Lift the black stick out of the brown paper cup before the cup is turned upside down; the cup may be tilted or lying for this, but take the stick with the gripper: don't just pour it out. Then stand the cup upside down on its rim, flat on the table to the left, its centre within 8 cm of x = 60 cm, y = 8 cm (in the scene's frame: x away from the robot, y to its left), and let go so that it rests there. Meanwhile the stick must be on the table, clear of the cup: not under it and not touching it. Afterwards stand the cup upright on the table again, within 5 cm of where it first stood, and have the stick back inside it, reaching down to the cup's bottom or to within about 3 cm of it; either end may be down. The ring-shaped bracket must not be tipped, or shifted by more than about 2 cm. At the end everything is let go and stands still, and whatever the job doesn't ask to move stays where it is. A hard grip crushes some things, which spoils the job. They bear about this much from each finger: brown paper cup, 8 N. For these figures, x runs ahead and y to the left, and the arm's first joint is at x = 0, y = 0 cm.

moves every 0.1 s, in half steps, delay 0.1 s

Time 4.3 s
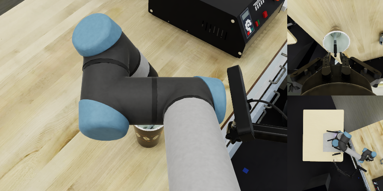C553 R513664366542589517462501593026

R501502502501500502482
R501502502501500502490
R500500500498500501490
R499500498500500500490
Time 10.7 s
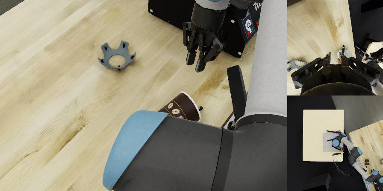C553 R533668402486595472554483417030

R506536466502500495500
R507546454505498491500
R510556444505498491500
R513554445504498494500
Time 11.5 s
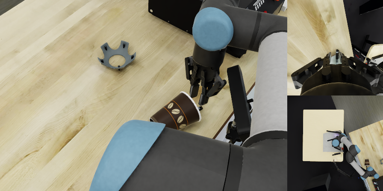C553 R537686387491596474554482418030

R502526486
R500520491
R500510496
R501504497
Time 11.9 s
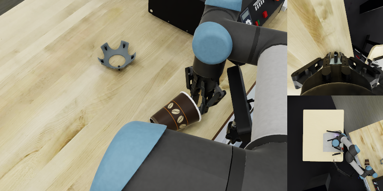C553 R537691385491596474554482418030

R501500497502500499470
R501500497502500499470
R501500497502500499471
R500496500499500498486
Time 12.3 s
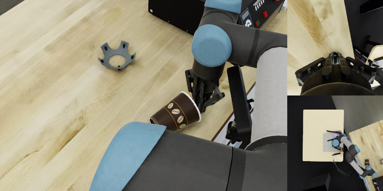C553 R537691384491596474554483417014

R502496499499500498487
R500498500500500500487
hold
hold
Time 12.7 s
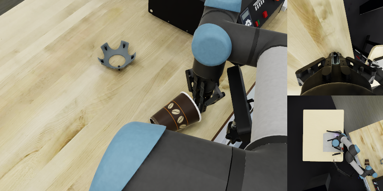C553 R537691385492596474554483417014

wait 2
R501494502
R504490505
R512482516500496500490
R520478523503494501490
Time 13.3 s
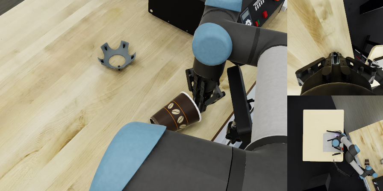C553 R537691385492596475554483417014

R531474541505484502490
R537474549508480503490
R542472568512466503490
R545474574515458504490
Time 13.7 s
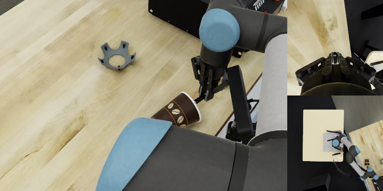C553 R542685391493597477560486422014

R538472582518444505490
R530468581516438506490
R508454572515434504490
R491444560513434505490
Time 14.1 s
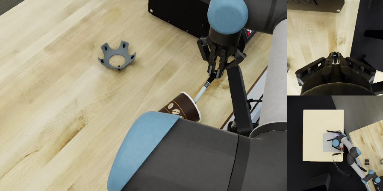C553 R549678406497599487585496447014

R459434535511436504490
R441432520508440503490
R413444496503448501490
R402454481500454500490
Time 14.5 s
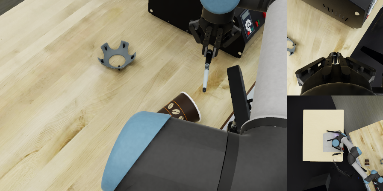C553 R542666413499600492599500483014

R383474461497460499490
R376484451496462500490
R370498443494468501490
R372500442493470499490
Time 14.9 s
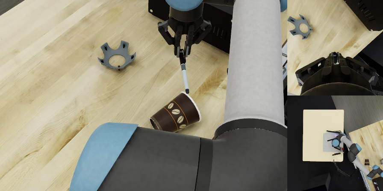C553 R522662406501600490600500508014

R376514438493478499490
R380520436495484498490
R383534433496492500490
R384538430495496498490
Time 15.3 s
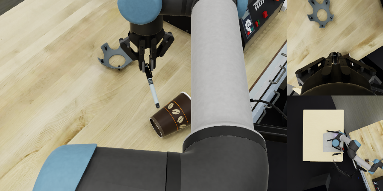C553 R500665395503599486598500521014

R385544429
R388544430495500498490
R397548435
R407552441496500500490
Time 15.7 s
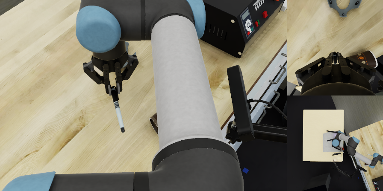C553 R480673382504599483598500522014

R426558454
R438562464
R456560475
R466556481
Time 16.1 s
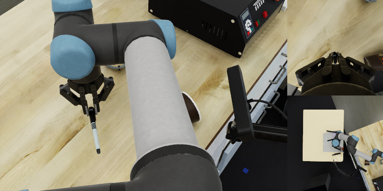C553 R467683374504598482598500522014

R481544489
R489536492
R496522495
R496516497
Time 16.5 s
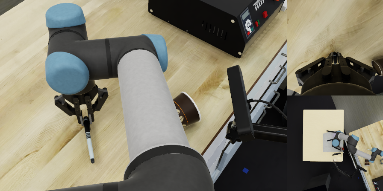C553 R464689372504598482598500522014

R497512499497500499516
R497510499497500499516
R497508499498500501516
R496506500500500500509
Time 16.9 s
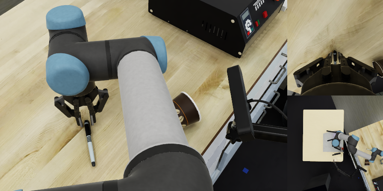C553 R464690372504598482598500522025

R497506499
R497504499
hold
hold
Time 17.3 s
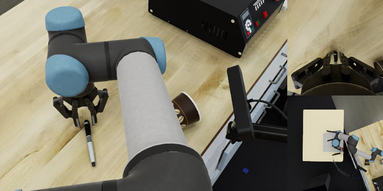C553 R464691372504598482598500522030

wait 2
R500492500
R500482500
R507460501500504500500
R514442502502510499500
R540426500507528496540
R560424500510542493540
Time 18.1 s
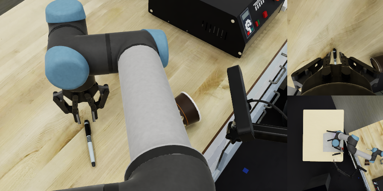C553 R465685372504598481598499518030

R593430499514562491540
R610438498514572489540
R623454496517582489530
R623462496516582488518
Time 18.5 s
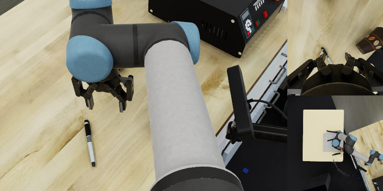C553 R478675372504599487599495486067

R621478497517582489505
R618484496517580489500
R605492496516570492500
R591494496514562493500
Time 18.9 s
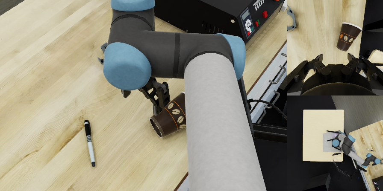C553 R502670371506600495575492435085

R564496495509542496500
R545496496507530496500
R521494498504512498500
R511494499502506499500
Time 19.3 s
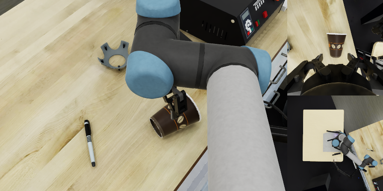C553 R513671371508600499556494417085

R504494498
R504496498
R502496499
R502496499
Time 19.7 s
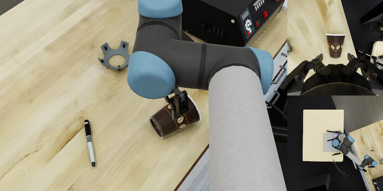C553 R514670371508600499555495417085

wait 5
R502510499
R502518499
R506542499500502500500
R506560499500504500500
R508576498
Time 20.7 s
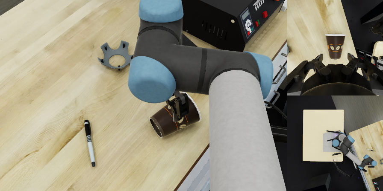C553 R514674371508600500554495416085

R506578499
R506570499
R504564500
R504548498
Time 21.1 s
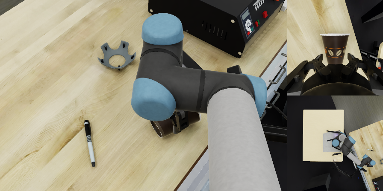C553 R515686371508600500553495415085

R502540499
R502524499
R502520499
R502512499
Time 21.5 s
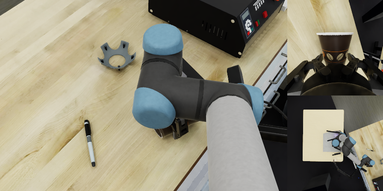C553 R516691371508600500553495415085

R500510500
R500506500
R500506500
R500506500
R498506501
R498504501
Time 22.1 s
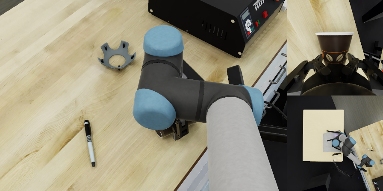C553 R516692370508600499553495415085

hold
hold
hold
R500500500500502500482
R500500500500502500482
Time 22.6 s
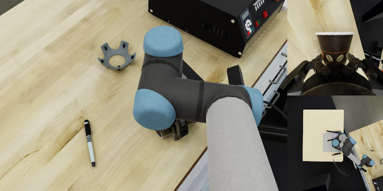C553 R516692370508600499553495415085

R500500500500500500482
hold
hold
hold
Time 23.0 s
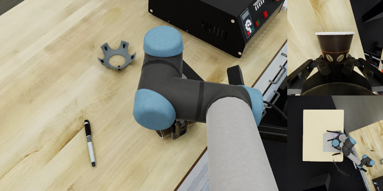C553 R516692370508600499553495415067

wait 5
R500484500
R500470500
R500458500
R501456502
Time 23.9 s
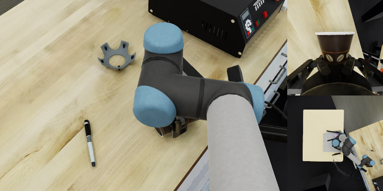C553 R516690370508600499553495415067

R501468502
R501482502
R500494500
R500494500
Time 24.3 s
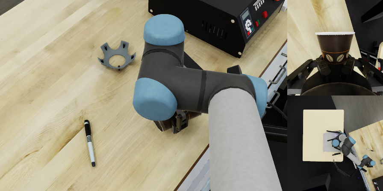C553 R516686371508600499553495415067

R500494500
hold
hold
hold
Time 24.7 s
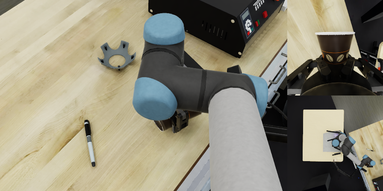C553 R516685371508600499553495415067

hold
R496496497496496493500
R494494496496492487500
R483484493490482469500
R476480487486474458500
R463470484481462443500
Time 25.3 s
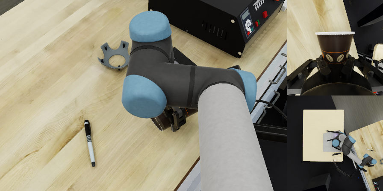C553 R514683370520598496557485419067

R456466483478456437500
R450464484477452434500
R445466482475452434500
R442470482475450434500
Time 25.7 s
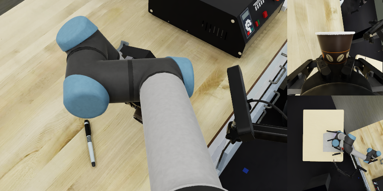C553 R507675367558582495564452440067

R440472482476450436500
R438474483476448436500
R436476482476448436500
R432478480475448434500
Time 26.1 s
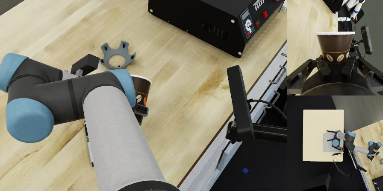C553 R498669364582556506555424465067

R430480480476448436500
R428482480475450434500
R426482480475450434500
R425484479475450434500
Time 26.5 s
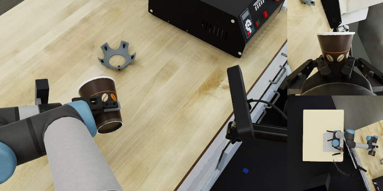C553 R484663360593518533521402494067

R425486479473450435500
R426490480470452434500
R428488480468454435500
R429490481465456437500
